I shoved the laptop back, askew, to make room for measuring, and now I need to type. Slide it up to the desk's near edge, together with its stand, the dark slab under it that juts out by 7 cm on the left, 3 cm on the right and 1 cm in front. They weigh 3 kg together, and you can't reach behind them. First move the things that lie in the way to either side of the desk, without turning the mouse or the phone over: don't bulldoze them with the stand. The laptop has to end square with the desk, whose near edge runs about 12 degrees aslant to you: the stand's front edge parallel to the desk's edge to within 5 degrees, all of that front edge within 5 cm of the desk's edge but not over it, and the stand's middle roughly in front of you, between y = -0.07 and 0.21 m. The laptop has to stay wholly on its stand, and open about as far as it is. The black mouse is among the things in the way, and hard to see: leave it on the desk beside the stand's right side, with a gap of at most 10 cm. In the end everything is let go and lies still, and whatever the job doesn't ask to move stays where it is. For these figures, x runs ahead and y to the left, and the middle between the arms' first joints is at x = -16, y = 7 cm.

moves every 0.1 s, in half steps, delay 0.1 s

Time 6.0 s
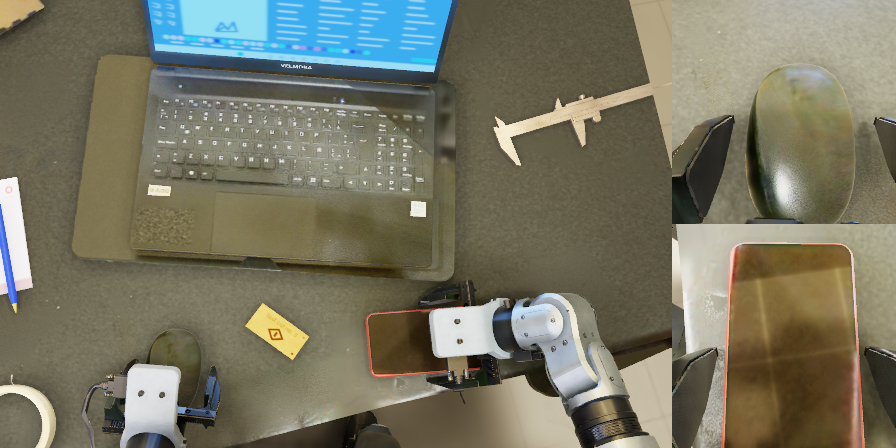C576 R541711266439579492491503600082e573659225 L466710258505565576600502491082e425666203

hold
hold
hold
R500502500 L500500500500500500460
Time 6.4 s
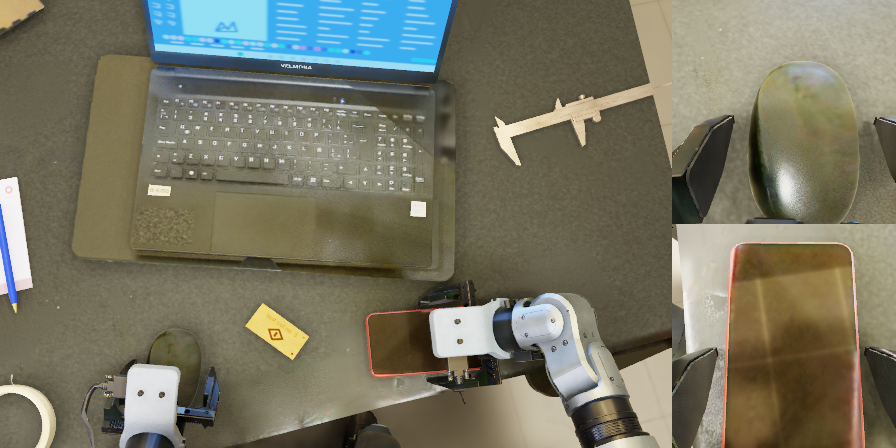C576 R541711266439579492491503600082e573659225 L465710258505565575600503491082e425666203

R500504500 L500498500500500500460
R500502500 L500498500500500500460
L500498500500500498460
L502498500500500498460
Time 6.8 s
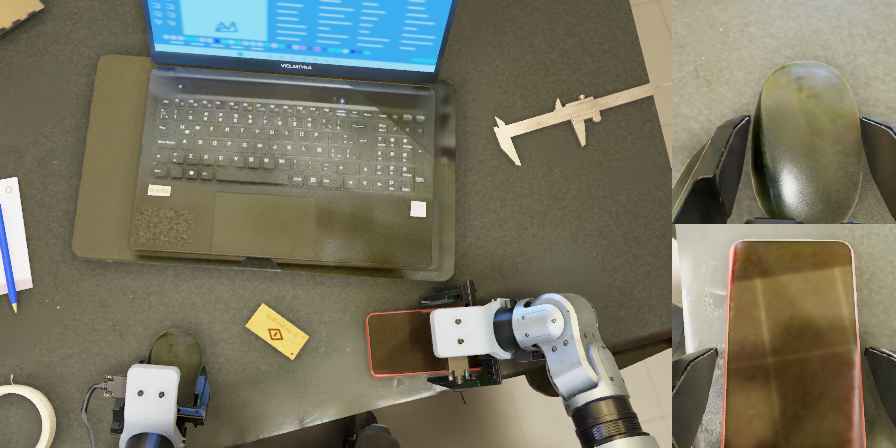C576 R541712266439579492491503600082e573659225 L465710258505566575600503491062e425666203

L500498502502500498460
R498500500500498500460
R498500500500498500460
R498500500500500500460
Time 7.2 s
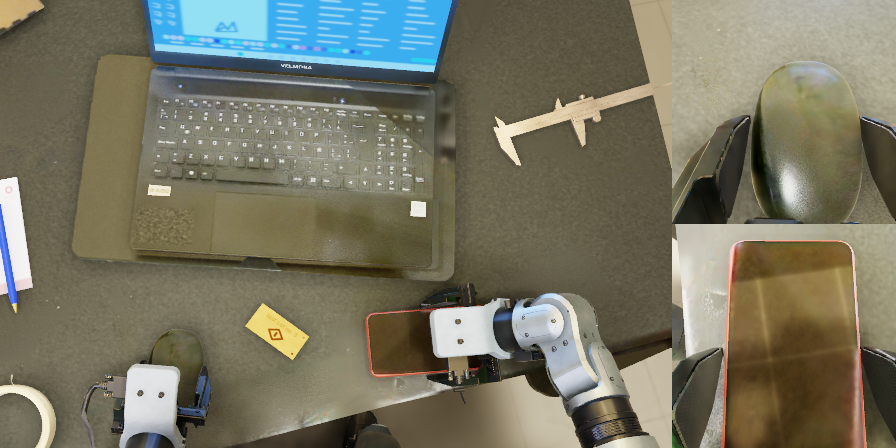C576 R541712266439579492491503600075e573659225 L466710258506565575600502491062e425666202

R500500502502500500460
R500500500500500500460
hold
hold
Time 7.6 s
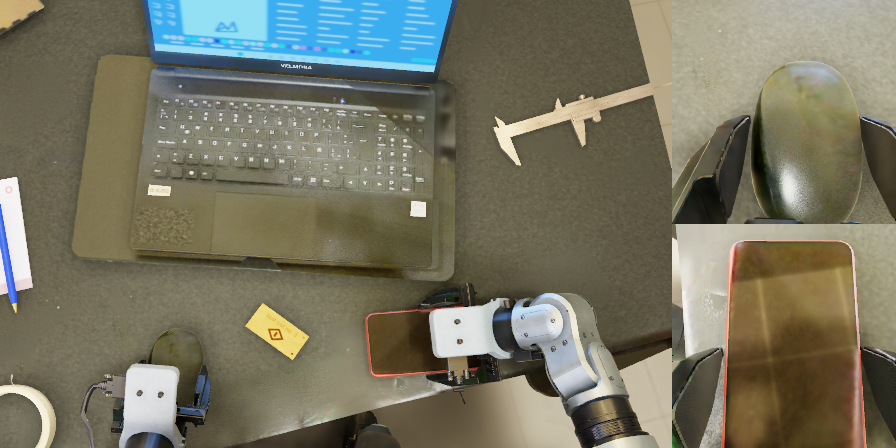C576 R541712266439579492491503600076e573659225 L465710258505565576600502491062e425666202

hold
hold
R500474500 L506476500500504502490
R500448500 L512450505500508502490
R506424506502508502490 L537450511498522500490
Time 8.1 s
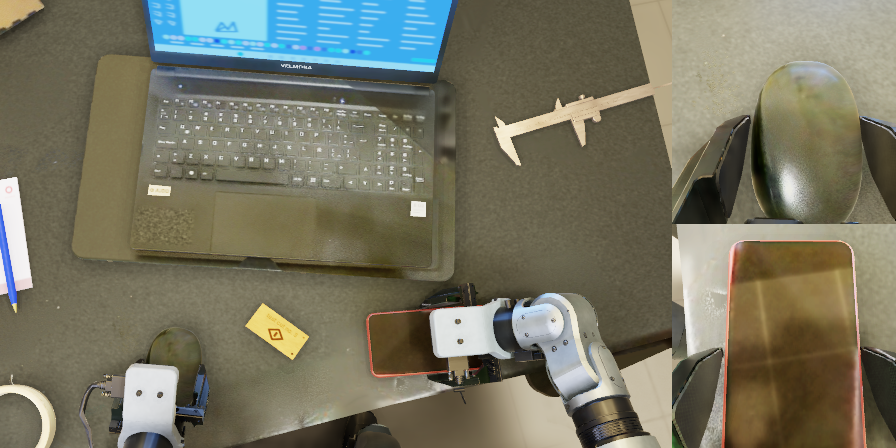C576 R541710266440579492491503600076e574657224 L465708259505564576599504490062e424666204

R509416513502514504490 L557466514496532496490
R527436520502528502490 L565488515494540498490
R536456527502538504490 L567502511492542499490
R546478529502546502490 L567510511492542499490
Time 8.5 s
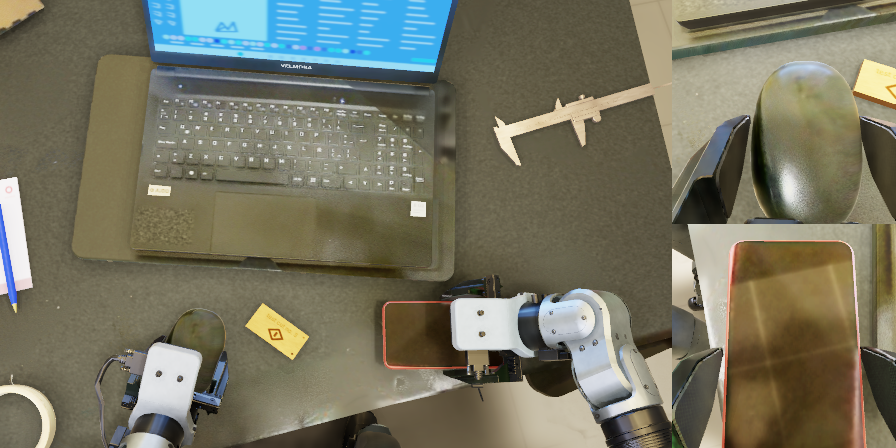C576 R545699267440580498501503600076e577651222 L473701264519563576596504473062e424666213

R550484533504546502490 L565512511492542501490
R556488534504548502490 L563512510492542501490
R556490536504548502490 L563510510492542501490
R558490536504548500490 L561512510492542501490
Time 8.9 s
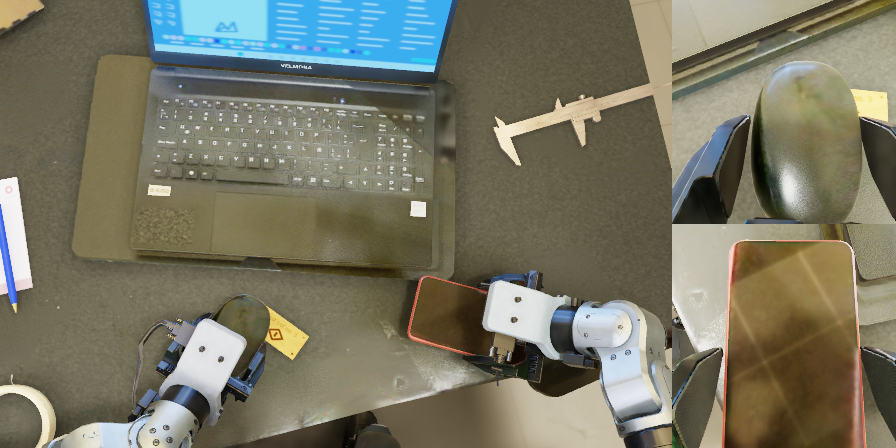C576 R553698270441579514528504596076e579648218 L485701268537563568586504450062e427669223

R558490534504548500490 L559510510494542502490
R560490532502548500490 L558510508494542502490
R560490532502546500490 L556508506496542502490
R562490534502546498490 L554506508498542502490
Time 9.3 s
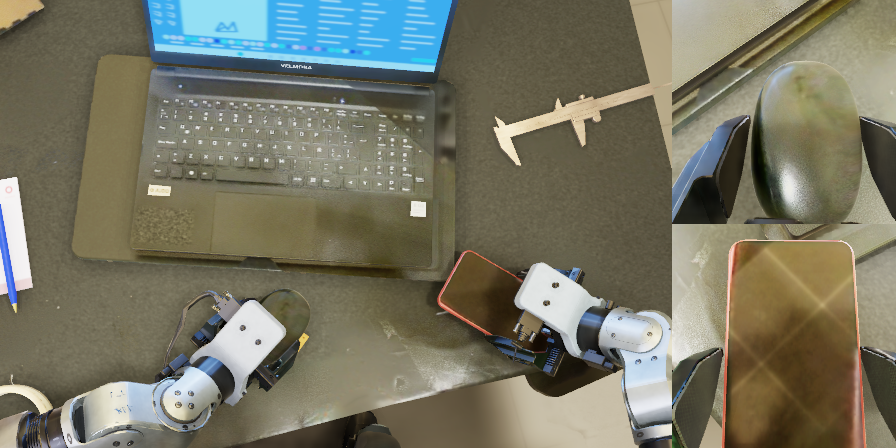C576 R561698274447579530553503585076e579647217 L495702270553565555571502429062e431670233

R562492530502548498490 L549504509500540502490
R562492530502548500490 L548502507500540502490
R560492530502548500490 L548502505500540502490
R562492530502548500490 L546500501500540500490
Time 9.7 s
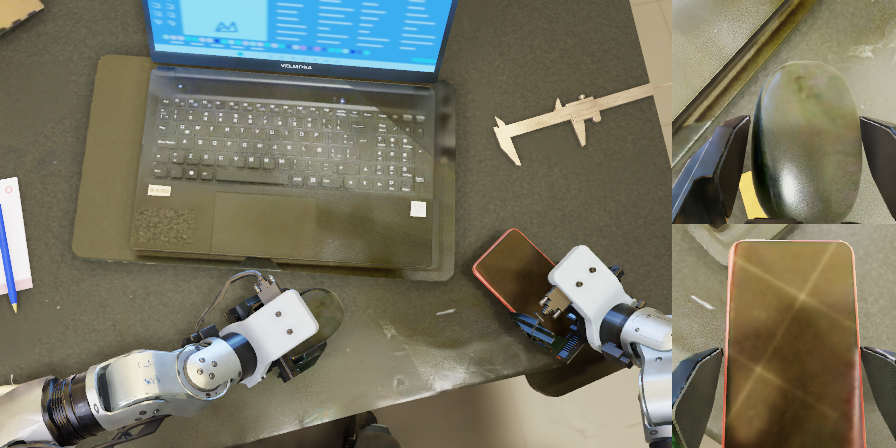C576 R571698279457580543574503568076e579648217 L504703272564566540551502414062e435669240

R560492530502548500490 L544500501500540500490
R562492530502548500490 L542498499500540500490
R562492528502548500490 L544494499500542500490
R564490526502548498490 L540496497502542500490
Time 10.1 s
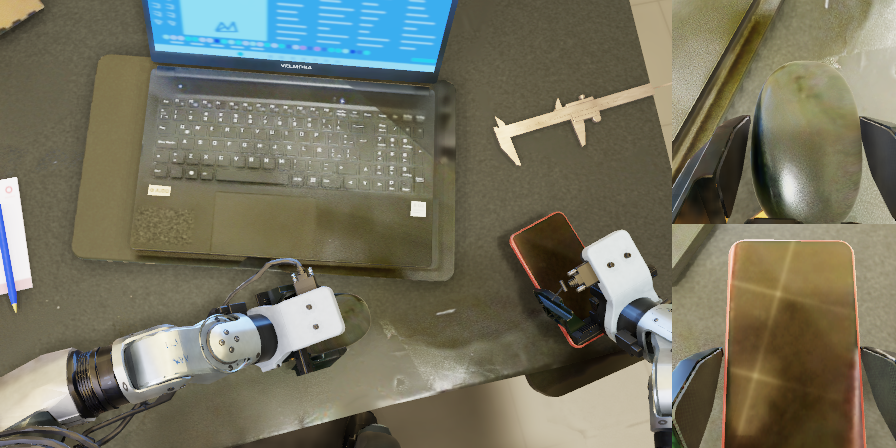C576 R579698283471580553589503545076e578649219 L512703271572566522528501404062e440666247

R562492526502548498490 L538496495502540498490
R562492526502548498490 L539494493502540498490
R562492524502548500490 L539492493502540498490
R565498522500548498490 L538492495502540498490
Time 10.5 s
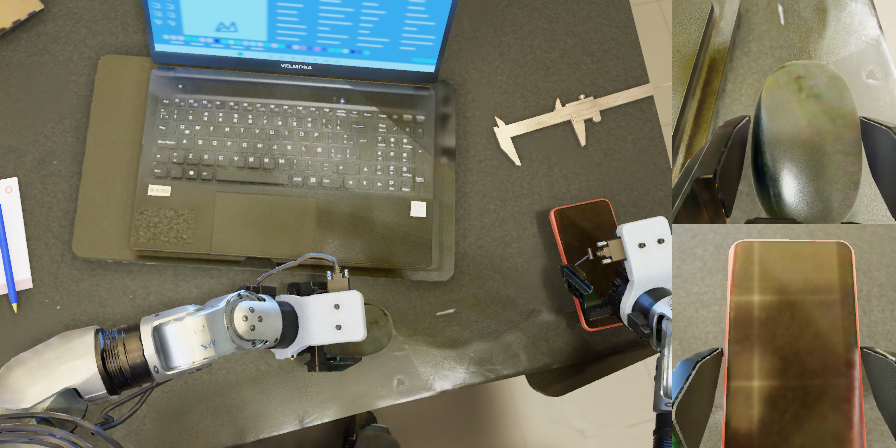C576 R588698287487580559598502519076e577651223 L518704269575566503504500400062e445664252

R565502522500548498490 L536494494502540498490
R555524516500538498490 L534498496502538498490
R544538505498526496490 L530500498504532498490
R534542502498518496490 L526500502504526498490
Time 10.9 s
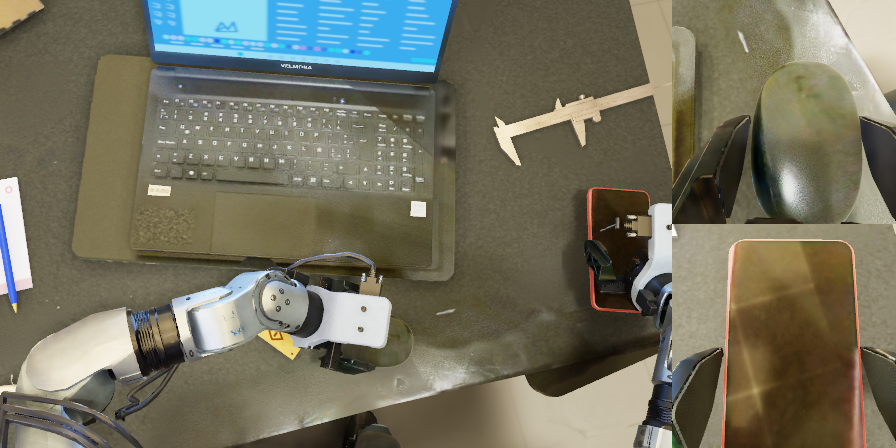C576 R596701291501580561600504494076e575653228 L524705267574566484480499402062e451662255

R524520506502510494490 L518494505504516498490
R518514505502504494490 L513500509504510498490
R512512505 L511504509502506496490
R508516505 L514504507502506496490
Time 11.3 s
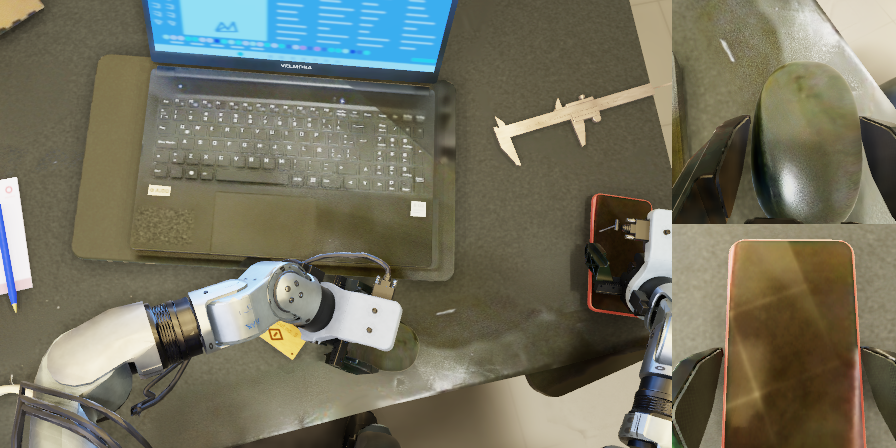C576 R598707291505580560599503488076e573655231 L526707266571566477470499404062e455663256

R506510504 L512504507
R508506507 L512502507
R508506507 L512502507502504498490
R506508506 L512502507
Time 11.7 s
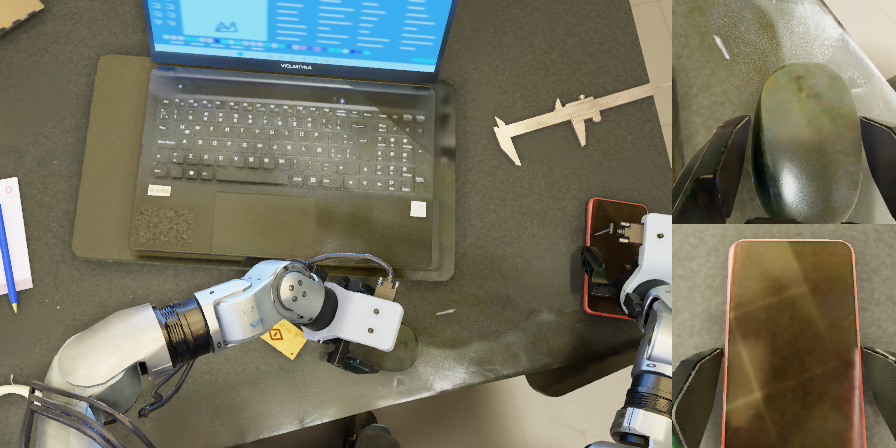C576 R599710291506580560599503487076e572657232 L527710266571566476468499405062e457664255

R506506504 L510500507
R506502504 L506500506
R504500500 L504498506
L504498506
